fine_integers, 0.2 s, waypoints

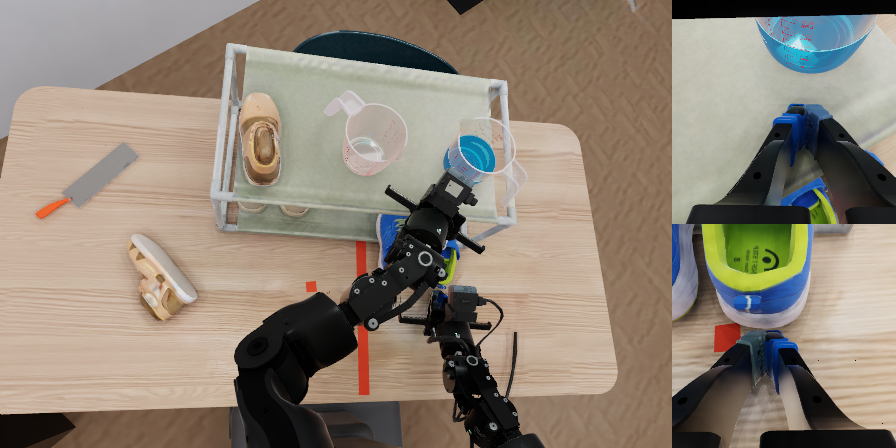R 254 -137 19, 73 -8 -67, -9 -100 1, 0. L 388 -87 200, 70 -44 -56, -54 -84 -1, 0. Camera 155 199 864, 27 -17 -95, -2 -99 17
25420,-13700,1917,28295,-1265,12478,0,38848,-8733,20031,24679,-7327,13121,0

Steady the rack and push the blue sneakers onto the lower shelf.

27791,-13799,3074,28353,-1352,12557,0,38269,-8615,19066,24934,-7339,12646,0
